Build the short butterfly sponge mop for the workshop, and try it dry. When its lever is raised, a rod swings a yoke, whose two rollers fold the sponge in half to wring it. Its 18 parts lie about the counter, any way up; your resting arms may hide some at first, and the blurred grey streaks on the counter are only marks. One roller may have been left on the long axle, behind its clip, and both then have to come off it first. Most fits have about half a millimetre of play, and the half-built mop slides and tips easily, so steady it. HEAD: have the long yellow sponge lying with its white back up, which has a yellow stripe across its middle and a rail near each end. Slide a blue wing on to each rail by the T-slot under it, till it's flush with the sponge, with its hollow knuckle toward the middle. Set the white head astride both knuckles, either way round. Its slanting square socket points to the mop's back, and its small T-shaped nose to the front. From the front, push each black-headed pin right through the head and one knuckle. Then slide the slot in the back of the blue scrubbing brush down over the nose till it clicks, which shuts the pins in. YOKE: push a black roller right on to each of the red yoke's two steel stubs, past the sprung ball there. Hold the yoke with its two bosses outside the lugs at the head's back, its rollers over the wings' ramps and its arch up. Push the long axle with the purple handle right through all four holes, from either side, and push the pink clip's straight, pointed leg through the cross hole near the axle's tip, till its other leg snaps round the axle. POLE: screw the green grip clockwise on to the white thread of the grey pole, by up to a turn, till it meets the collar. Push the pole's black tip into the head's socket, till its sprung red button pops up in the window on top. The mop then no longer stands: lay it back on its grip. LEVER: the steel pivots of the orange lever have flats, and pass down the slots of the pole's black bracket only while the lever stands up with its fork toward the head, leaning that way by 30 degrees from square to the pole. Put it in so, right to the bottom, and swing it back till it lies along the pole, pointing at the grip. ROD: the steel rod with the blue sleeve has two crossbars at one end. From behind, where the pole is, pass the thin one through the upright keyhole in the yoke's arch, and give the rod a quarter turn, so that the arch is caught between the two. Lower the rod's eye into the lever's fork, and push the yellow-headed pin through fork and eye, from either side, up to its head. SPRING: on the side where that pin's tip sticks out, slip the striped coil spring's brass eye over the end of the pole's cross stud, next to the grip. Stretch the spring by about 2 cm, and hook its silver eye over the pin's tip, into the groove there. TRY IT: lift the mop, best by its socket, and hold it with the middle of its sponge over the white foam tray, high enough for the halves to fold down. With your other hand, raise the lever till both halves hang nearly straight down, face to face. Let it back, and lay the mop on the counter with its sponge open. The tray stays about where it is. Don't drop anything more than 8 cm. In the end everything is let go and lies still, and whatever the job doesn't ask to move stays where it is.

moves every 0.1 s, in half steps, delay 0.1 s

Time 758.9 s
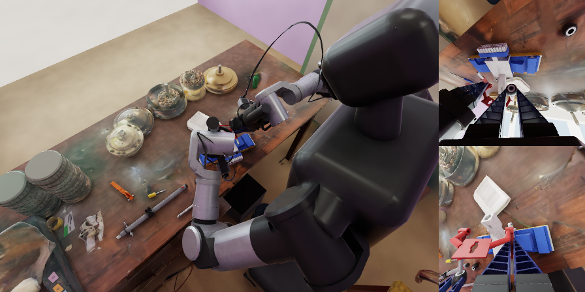C558 R519708395461586533592533523008e603638406 L500698372504588547405518474023e498658274

L498500511
L496500513
L498500514
L498500514
L498500514
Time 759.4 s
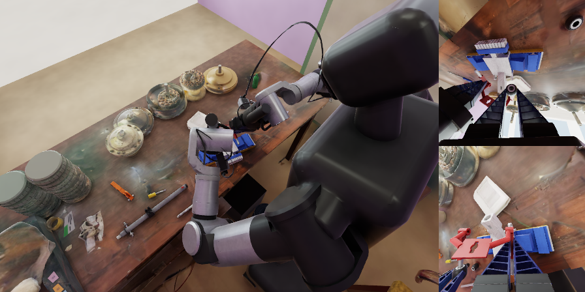C558 R519708395461586533592533523008e603638406 L500698375504588547405518474023e497657277

L498500514
L496500516
L498500511
L499500507
L499500507
